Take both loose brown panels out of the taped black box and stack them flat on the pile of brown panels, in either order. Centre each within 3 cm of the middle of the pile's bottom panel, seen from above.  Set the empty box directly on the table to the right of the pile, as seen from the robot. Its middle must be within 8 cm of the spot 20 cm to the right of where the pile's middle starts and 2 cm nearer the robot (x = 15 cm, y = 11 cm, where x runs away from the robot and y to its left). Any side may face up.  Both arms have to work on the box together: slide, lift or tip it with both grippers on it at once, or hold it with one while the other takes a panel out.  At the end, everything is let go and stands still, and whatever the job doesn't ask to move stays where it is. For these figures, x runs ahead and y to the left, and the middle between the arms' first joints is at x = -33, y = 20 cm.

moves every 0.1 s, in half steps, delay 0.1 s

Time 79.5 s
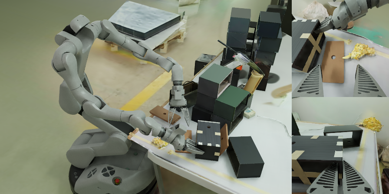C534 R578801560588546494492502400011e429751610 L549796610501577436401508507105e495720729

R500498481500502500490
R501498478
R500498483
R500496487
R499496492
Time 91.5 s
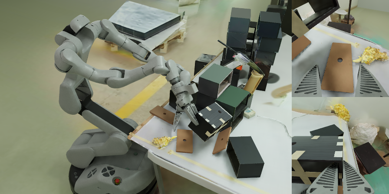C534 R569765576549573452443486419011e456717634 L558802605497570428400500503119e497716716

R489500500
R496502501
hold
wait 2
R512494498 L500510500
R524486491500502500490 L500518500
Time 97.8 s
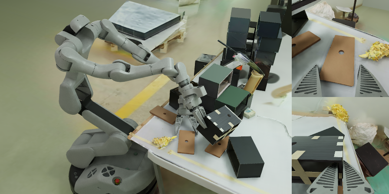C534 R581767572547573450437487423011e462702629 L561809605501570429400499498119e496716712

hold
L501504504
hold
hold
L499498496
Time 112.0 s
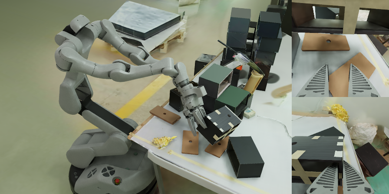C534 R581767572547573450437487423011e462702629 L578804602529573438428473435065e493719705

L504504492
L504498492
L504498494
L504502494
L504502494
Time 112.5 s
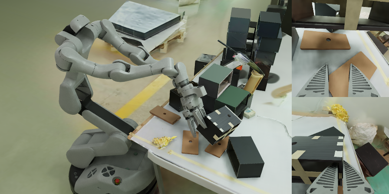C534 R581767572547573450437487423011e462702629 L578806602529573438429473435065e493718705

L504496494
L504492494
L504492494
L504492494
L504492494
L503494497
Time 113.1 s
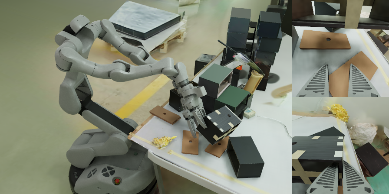C534 R581767572547573450437487423011e462702629 L579806601529572437428473436065e493718704

hold
hold
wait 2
L492502503500502500500
L484502504500506500500
L478508510501508502500
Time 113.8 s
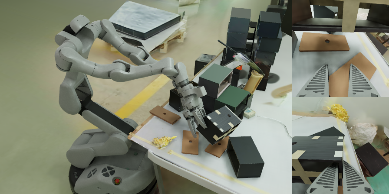C534 R581767572547573450437487423011e462702629 L577805600529572436427474437065e493719705

L479508512501508502500
L480508516501506502500
L479508518501506502500
L478508521501508502500
L478506521501508502500
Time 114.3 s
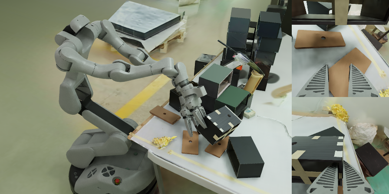C534 R581767572547573450437487423011e462702629 L573805602524571434422473443065e492724710

L480508522503506501500
L481510519503506501500
L485510516
L490510514
L490510512501502502500
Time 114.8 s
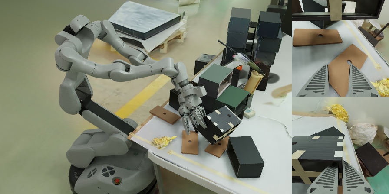C534 R581767572547573450437487423011e462702629 L570805605521571433420474447065e491726714

L488510513501504502500
L488510515
L488510515503504501500
L490510512
L493508509
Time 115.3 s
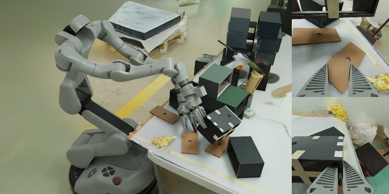C534 R581767572547573450437487423011e462702629 L568805606519571432418474450065e491727716

L494510508
L496510508
L496508508
L496508508
L496508506
L498508505
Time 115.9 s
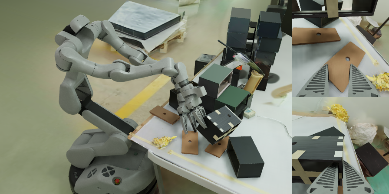C534 R581767572547573450437487423011e462702629 L567805607519571432418474450065e491727716

L498508505
L498508505
L498508505
L498508505
L498508505
L498508505
L498508505
L498508505
L499498503
L500488500
L503476497501498502500
L510464492498494501500
L522470484497490499500
L526486478498486501500
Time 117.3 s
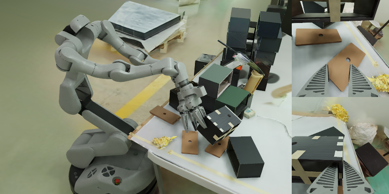C534 R581767572547573450437487423011e462702629 L570801607521572434420474446065e491726715

L527494475498484501500
L526490472497484499500
L526494472497486499500
L524498472498486501500
L516506479497492499500
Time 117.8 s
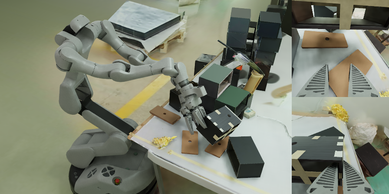C534 R581767572547573450437487423011e462702629 L576803604530573439429474435065e490725709

L505514485
L504516492
L501512496
L502502493
L504500494
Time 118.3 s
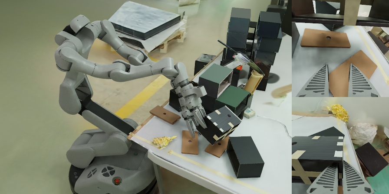C534 R581767572547573450437487423011e462702629 L577807602531572438430474434065e491724707

L497500497498506501500
L491500499498510501500
L500500500500500500500
L500500500500500500500
L499500490
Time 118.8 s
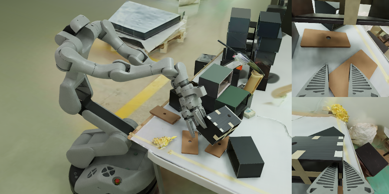C534 R581767572547573450437487423011e462702629 L576807602530572438428474435065e491724707

L504496492
L510496486
L520498478496504501500
L530496470496504501500
L528488477e531390444
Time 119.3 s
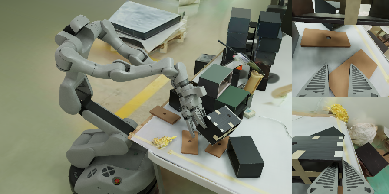C534 R581767572547573450437487423011e462702629 L579807602529572437428473436065e492721706

L510490488e515432465
L514494485e519420459
L506498475e521412452
L520488495e513440470
L514492503e504478488
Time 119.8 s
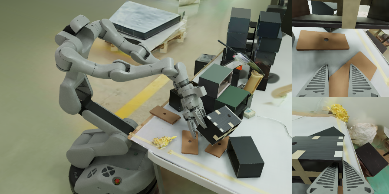C534 R581767572547573450437487423011e462702629 L578807599527572437427473437065e495711701

L518492504e503482490
L520492503e505474485
L513492500
L498492488
L499492492
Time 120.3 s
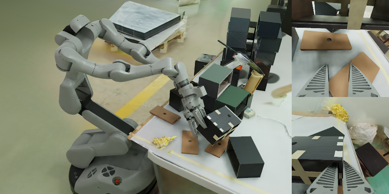C534 R581767572547573450437487423011e462702629 L580807601529573438428474436064e495709700

L502492493
L502492495
L502494495
L501494497
hold
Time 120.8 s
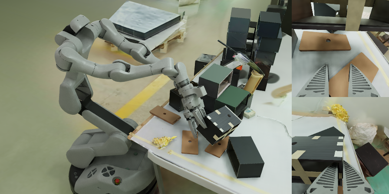C534 R581767572547573450437487423011e462702629 L580806600529572437428473436064e495709700

hold
L499506504
L499504504
hold
hold
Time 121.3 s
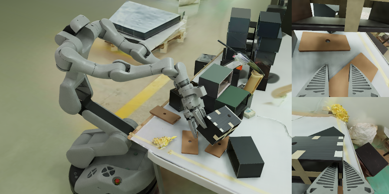C534 R581767572547573450437487423011e462702629 L580805600529572437427473437064e495709700

Le501494497
Le501492497
L510494505
L504496499
L496502495
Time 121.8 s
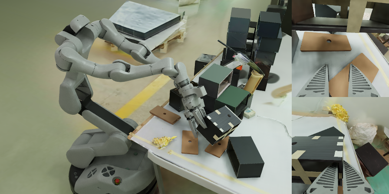C534 R581767572547573450437487423011e462702629 L580806601529572437428473436064e495709700

hold
hold
hold
hold
hold
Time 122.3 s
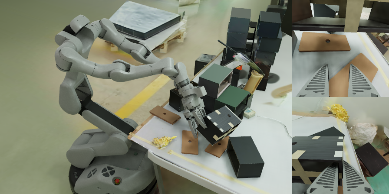C534 R581767572547573450437487423011e462702629 L580806600529572437428473436064e495709700

hold
L501498502
L499496503
L494498508
L488506513e492552537
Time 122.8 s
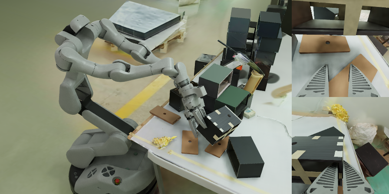C534 R581767572547573450437487423011e462702629 L580804600529572437427474437064e495711702

L488508513
L490510514502500499500
L492508513
L490508512
L493506509
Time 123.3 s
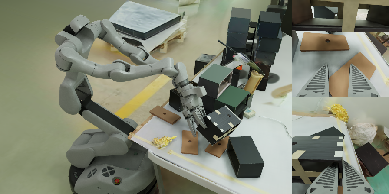C534 R581767572547573450437487423011e462702629 L578804602530572437427474437064e493719707

L496506506
L499504504
hold
Le498508507
Le496508508
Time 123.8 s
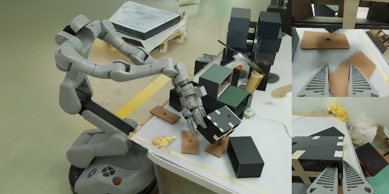C534 R581767572547573450437487423011e462702629 L578804603530572437428474436064e493721708

L493504498
hold
hold
hold
hold
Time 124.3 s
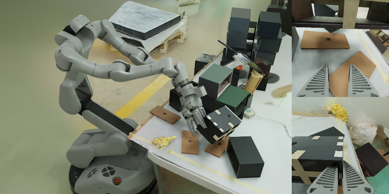C534 R581767572547573450437487423011e462702629 L577805603529572437427474436064e493721708

hold
hold
L498502501e496510506
L498504501e496512506
L491506499
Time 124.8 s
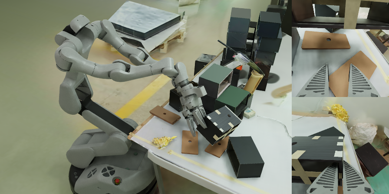C534 R581767572547573450437487423011e462702629 L577805603529572437427474436064e492722708

L492504501498504501500
L493506505499506498500
L496504508501508497500
L491502505499510498500
L494498506499510498500
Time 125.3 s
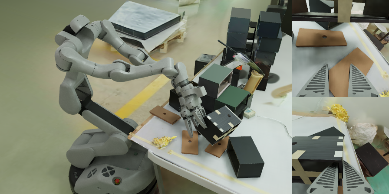C534 R581767572547573450437487423011e462702629 L574806602525571435424473441064e492723709

L493498511502510499500
L492498513502512499500
L493500515500512500500
L493502517500512500500
L492502520502510499500
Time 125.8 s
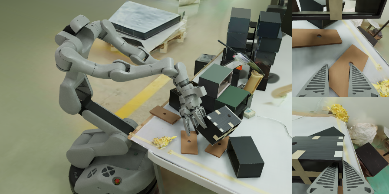C534 R581767572547573450437487423011e462702629 L570806604517571432418473450065e494721711

L492502520502510499500
L491502516502510499500
L493502515501510497500
L498502511
L498502511500504500500
